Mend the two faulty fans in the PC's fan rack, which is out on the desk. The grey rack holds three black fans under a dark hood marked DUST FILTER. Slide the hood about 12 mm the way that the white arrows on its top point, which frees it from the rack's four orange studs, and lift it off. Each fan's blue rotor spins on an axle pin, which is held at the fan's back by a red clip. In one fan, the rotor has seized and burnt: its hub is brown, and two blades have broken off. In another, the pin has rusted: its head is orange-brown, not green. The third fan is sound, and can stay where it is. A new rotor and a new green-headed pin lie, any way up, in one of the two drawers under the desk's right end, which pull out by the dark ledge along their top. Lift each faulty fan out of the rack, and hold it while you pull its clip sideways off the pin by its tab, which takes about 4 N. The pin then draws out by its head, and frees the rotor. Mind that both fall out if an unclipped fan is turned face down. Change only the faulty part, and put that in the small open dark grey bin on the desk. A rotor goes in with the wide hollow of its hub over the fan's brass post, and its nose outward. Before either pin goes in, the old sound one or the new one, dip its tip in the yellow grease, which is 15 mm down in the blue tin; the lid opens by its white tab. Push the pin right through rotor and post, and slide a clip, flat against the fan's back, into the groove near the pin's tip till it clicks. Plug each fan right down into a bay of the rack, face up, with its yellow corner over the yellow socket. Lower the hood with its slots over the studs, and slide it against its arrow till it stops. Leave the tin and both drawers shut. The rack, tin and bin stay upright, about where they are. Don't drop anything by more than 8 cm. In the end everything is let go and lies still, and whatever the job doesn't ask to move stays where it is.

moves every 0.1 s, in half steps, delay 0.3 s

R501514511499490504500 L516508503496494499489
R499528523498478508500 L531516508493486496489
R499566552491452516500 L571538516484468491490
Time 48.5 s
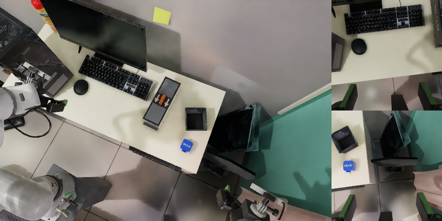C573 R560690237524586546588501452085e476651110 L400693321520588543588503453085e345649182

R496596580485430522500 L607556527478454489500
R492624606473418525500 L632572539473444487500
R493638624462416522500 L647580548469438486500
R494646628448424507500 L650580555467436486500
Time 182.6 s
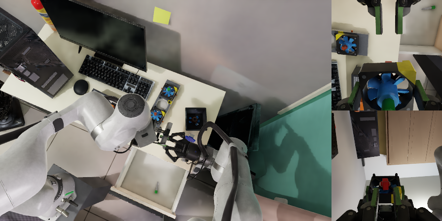C573 R495735286406492533467500406021e532640205 L476725294499600500471500404072e383625229

R641474450481498459500 L573584642497400497490
R622452452478498443500 L586586648494396494490
R608434456476498430500 L590588649494394492490
R588428460476500428500 L587590653494394492490
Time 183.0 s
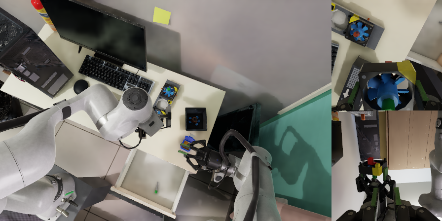C573 R521736276406503533467500406021e536638199 L478733308497600504515504401072e387627244

R574430462478502430500 L583590651497394495490
R556444467482502442500 L577592637499404496490
R544460472485502454500 L568596624503414499490
R527480479489502467500 L554598590503442499490
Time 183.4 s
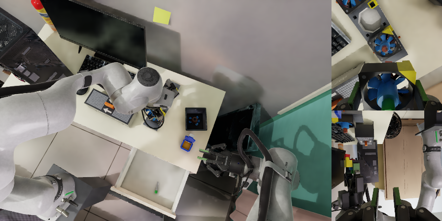C573 R536729271411535528470500405021e530631189 L486745326499600500560501420072e392633268

R517492486492504479500 L539600564504464499490
R507500492495504488500 L527586540504482499490
R499504496495504494500 L518574529506490500490
R495504496 L515554526506494500490
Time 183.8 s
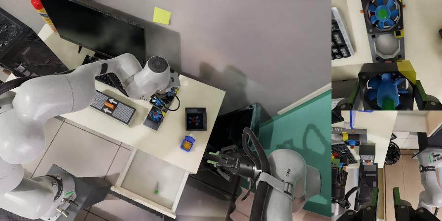C573 R544722267422557525470501404021e520626179 L493759340499600498586499450072e400645284

R495504496 L513544525509496499490
R495502496 L511534524509498499490
R495502496 L512530523507498498490
R495502496 L511520520506498500490
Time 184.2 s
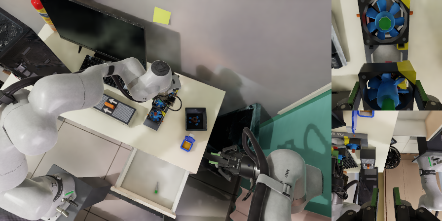C573 R545722266424560524470500405021e519626178 L494771342499600497589499454072e403652289

R493500496 L511514520506498500490
R495498496 L510510522506498500490
R497496497 L510508522506498500490
R499496497 L510508522506498500490
